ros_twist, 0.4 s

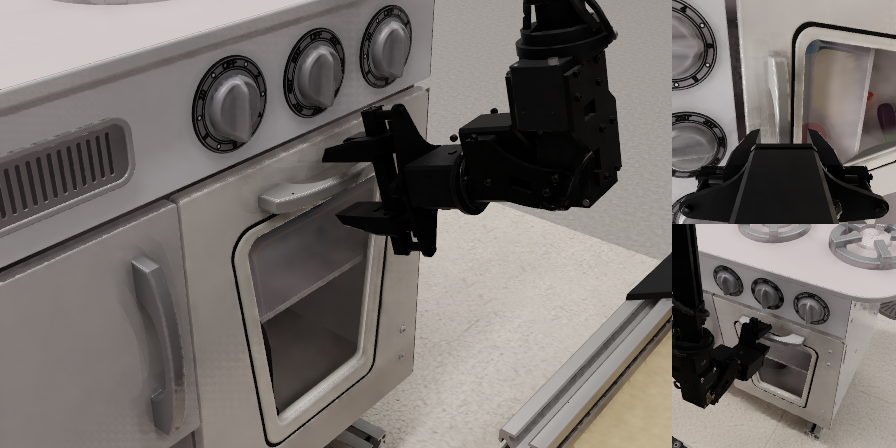R 294 50 254, 95 0 -31, -31 0 -95, 38. Camera -29 448 510, 56 -66 -49, -76 -65 0

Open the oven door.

twist: {linear: {x: 0.021, y: -0.001, z: -0.004}, angular: {x: 0.00, y: 0.00, z: 0.01}}
gripper: {position: 0.038}
